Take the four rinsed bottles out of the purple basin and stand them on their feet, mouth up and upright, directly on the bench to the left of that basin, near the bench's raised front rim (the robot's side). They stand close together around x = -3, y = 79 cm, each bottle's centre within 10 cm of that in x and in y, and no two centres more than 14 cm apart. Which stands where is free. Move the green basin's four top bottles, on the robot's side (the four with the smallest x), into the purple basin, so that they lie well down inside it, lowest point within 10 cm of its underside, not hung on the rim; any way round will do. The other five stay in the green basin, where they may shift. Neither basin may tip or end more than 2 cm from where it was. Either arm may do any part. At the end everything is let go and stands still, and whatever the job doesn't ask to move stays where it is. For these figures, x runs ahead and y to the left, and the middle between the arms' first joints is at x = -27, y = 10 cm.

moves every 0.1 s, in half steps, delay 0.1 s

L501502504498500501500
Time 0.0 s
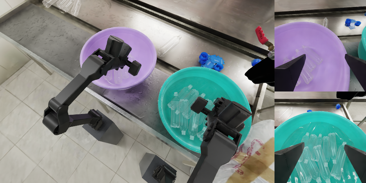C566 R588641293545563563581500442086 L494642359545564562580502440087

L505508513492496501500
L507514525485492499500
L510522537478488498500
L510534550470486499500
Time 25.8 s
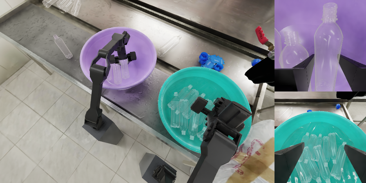C566 R588641293545564563581500442086 L479706396504600502599496517048

L475430546535492491500
L459388562552486485500
L444354566564484482500
L431326560573482483500
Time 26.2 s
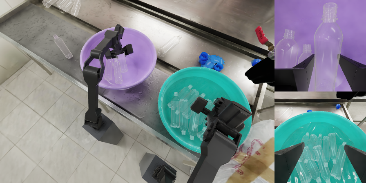C566 R588641293545564563581500442086 L473691406510595528597484520048

L420308543576482486500
L414296522579482488500
L413298496576482493500
L421312476571482495500
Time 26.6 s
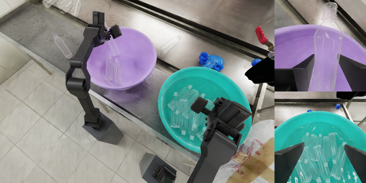C566 R588641293545564563581500442086 L458653415512567573591464519048

L433342463561486496500
L450378463546490498500
L469428473528492500500
L489470487511496500500
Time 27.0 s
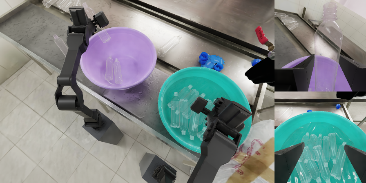C566 R588641293545564563581500442086 L445624410505534594589456511048

L499492496
hold
hold
hold
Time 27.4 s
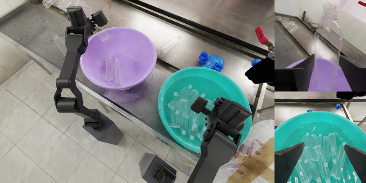C566 R588641293545564563581500442086 L445622409504532595589456511048

hold
L484500504503498503500
L445506508506490511500
L390518509511480519500
L346524500515470529500
L317530485515462535500
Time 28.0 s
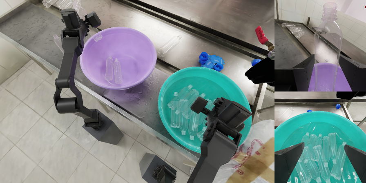C566 R588641293545564563581500442086 L430625410493527596591463517048

L308530466512460538500
L312530445508458540500
L339526435504462535500
L381520438504470528500
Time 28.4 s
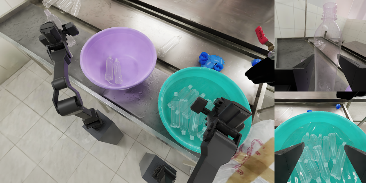C566 R588641293545564563581500442086 L392631403462513592591485540048

L428512457503482518500
L471506481501492508500
L494500496
hold
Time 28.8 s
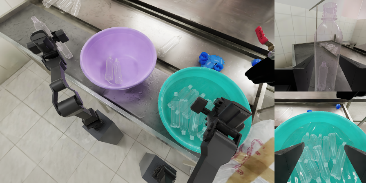C566 R588641293545564563581500442086 L379633395451507587587494549048

hold
hold
L495506504
L482520513
L467546525501496502500
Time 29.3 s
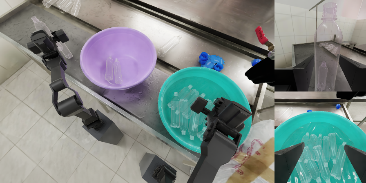C566 R588641293545564563581500442086 L378633396451507587587494549048

L453568533501492504500
L442586534501492504500
L438600530501492504500
L439610521502490506500
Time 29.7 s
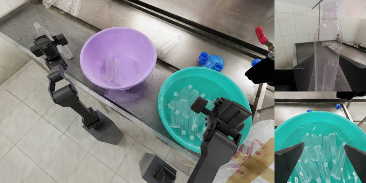C566 R588641293545564563581500442086 L369648402447505585584495553048

L447610512502492506500
L456604502502492506500
L464590494501492504500
L476570492501494504500
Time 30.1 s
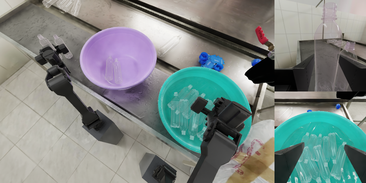C566 R588641293545564563581500442086 L359669403442502581581497558048

L487542494
L495518498
L498504501
hold
